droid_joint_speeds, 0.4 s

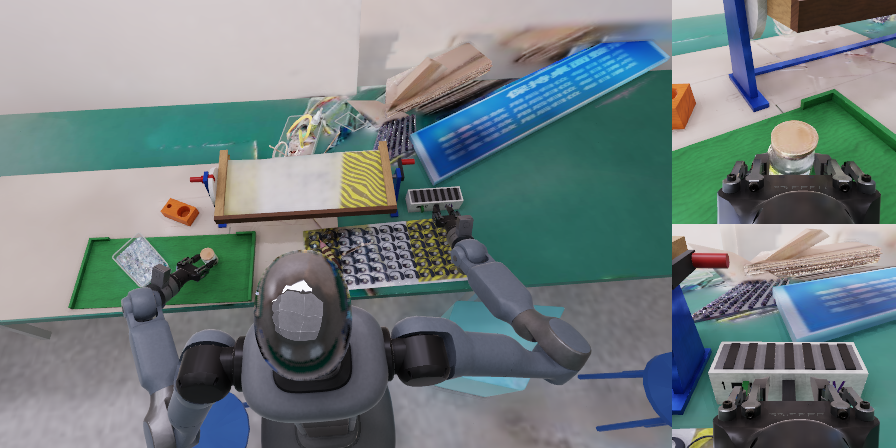R joints -67 19 11 97 72 -5 13, 558 -458 79, 87 1 -50, 1 -100 0, 45. L joints 80 -63 -62 -101 -4 25 59, 428 382 41, 71 -40 -58, -49 -87 0, 46. Camera -116 -39 1245, 47 -3 -88, -6 -100 0

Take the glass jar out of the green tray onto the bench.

[0.00, 0.00, 0.00, 0.00, 0.00, 0.00, 0.00, 0.56, 0.01, -0.01, -0.02, -0.04, -0.01, 0.02, -0.01, 0.98]
